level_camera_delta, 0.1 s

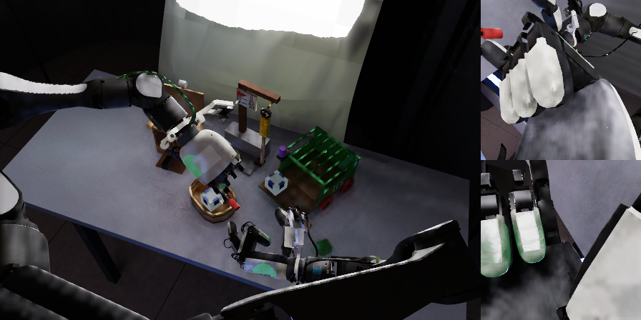R 28 798 479, -25 29 93, 96 -4 27, 90, tips 27 131 78, 29 17 88, 26 77 6, 42 73 -5, 58 70 -17. L -54 725 555, -2 99 15, 65 13 -75, 25, tips 19 -93 72, 21 -47 86, 10 -74 11, 26 -74 1, 43 -74 -10. Camera 880, 0 77 63, 100 0 0

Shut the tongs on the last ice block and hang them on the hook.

R544504517496523497505t500499500i500501500 L499476500501501501475t500500500
